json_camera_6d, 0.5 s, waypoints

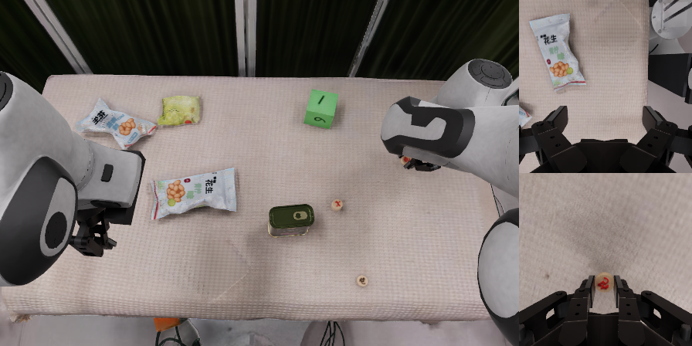R 359 -36 879, -2 38 93, 34 87 -35, 22. L -232 69 588, 0 39 92, -8 92 -39, 85. Camera 839, 1 -38 -93
{"right": {"position": [0.359, -0.036, 0.879], "rotation": [0.940, -0.310, 0.146, 0.342, 0.874, -0.347], "gripper": 0.022}, "left": {"position": [-0.232, 0.069, 0.588], "rotation": [0.997, 0.075, -0.030, -0.080, 0.917, -0.391], "gripper": 0.085}}

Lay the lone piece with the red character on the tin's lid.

{"right": {"position": [0.222, -0.004, 0.760], "rotation": [0.939, -0.311, 0.145, 0.343, 0.870, -0.354], "gripper": 0.000}, "left": {"position": [-0.232, 0.069, 0.588], "rotation": [0.997, 0.075, -0.030, -0.080, 0.917, -0.390], "gripper": 0.085}}
